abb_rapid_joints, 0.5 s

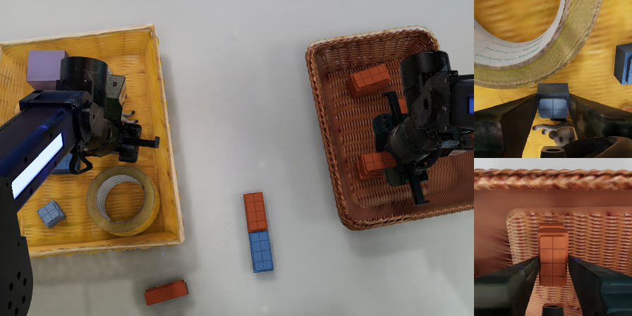R joints -12 132 65 -23 -5 85, 342 -296 56, 0 8 -100, 100 -9 0, 31. L joints -18 157 107 -30 1 6, 481 119 24, 14 -6 -99, 37 93 0, 31. Camera 210 -22 802, 25 -6 -97, -24 -97 0
T_ROB_R: MoveAbsJ [-12.2,131.6,65.4,-23.1,-4.6,84.9], vmax, fine, tool0;
T_ROB_R: g_MoveTo 31.3;
T_ROB_L: MoveAbsJ [-17.8,156.7,106.9,-29.9,1.5,6.2], vmax, fine, tool0;
T_ROB_L: g_MoveTo 31.0;

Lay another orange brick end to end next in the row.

T_ROB_R: MoveAbsJ [-5.7,126.9,69.4,-33.0,-4.4,75.1], vmax, fine, tool0;
T_ROB_R: g_MoveTo 0.0;
T_ROB_L: g_MoveTo 0.0;
